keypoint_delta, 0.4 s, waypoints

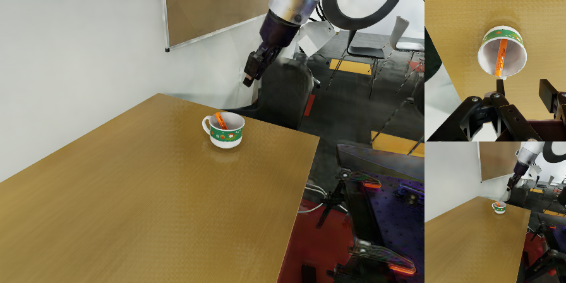R 111 229 593, -27 93 27, -59 6 -80, 43. Camera 493, 1 59 81, 100 -2 0

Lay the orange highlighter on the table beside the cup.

R448656563492496506483488526
